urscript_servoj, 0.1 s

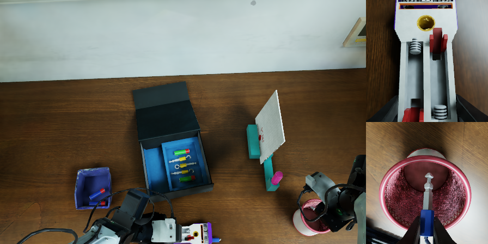R joints -31 83 60 -67 0 -61, 203 -373 123, 0 0 -100, 50 -86 0, 11. L joints -29 89 27 -7 33 56, 185 41 20, -1 -63 -77, -100 1 1, 44. Camera 60 -7 941, 47 0 -88, -3 -100 -1
servoj([-0.5452, 1.4502, 1.0456, -1.1750, 0.0052, -1.0691]) # right
rq_move(227) # right
servoj([-0.4981, 1.5569, 0.4705, -0.1151, 0.5827, 0.9776]) # left
rq_move(146) # left

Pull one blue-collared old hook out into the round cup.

servoj([-0.5427, 1.4674, 1.0451, -1.1743, 0.0053, -1.0844]) # right
rq_move(191) # right
rq_move(181) # left
